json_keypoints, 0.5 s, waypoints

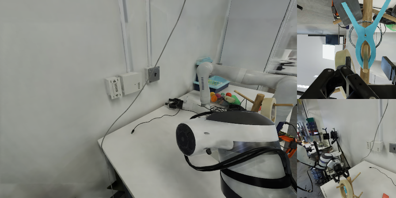R 495 -33 247, -17 -94 -30, 99 -16 -5, 54. Camera 441 470 560, 70 -55 -45, -64 -77 -5
{"arm": {"points": [515.2, 79.7, 283.8, 458.7, -26.9, 249.0, 531.7, -38.8, 245.4]}}

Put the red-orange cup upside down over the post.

{"arm": {"points": [521.7, 101.2, 291.3, 465.0, -5.4, 256.5, 538.2, -17.2, 252.9]}}
